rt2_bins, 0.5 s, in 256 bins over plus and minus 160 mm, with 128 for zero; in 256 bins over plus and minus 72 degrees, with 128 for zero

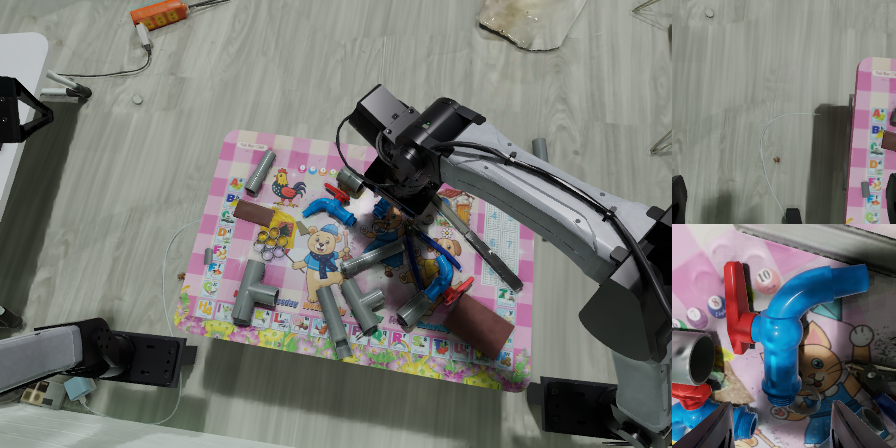R 303 -33 69, 7 13 -99, -50 -85 -15, 48. L 280 448 304, 46 -2 -89, 2 -100 3, 98. Camera 53 2 726, 28 8 -96, 10 -99 -5

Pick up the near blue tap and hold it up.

0 128 128 128 128 128 128 129 128 128 128 128 128 128 0
